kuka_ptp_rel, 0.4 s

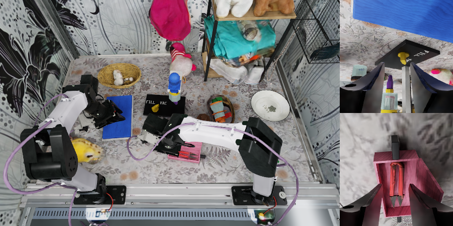R joints 64 109 81 -50 1 -14, 171 16 52, 11 17 -98, 97 -21 7, 35. L joints 3 90 64 -59 16 -114, 305 247 102, 11 -25 -96, 90 44 -1, 34. Camera -117 6 852, 50 3 -86, 1 -100 -3

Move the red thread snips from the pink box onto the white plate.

R: PTP_REL {A1 -0.04, A2 0.10, A3 -0.09, A4 0.12, A5 0.00, A6 -0.02}
R: GRIP(34.2)
L: GRIP(33.9)
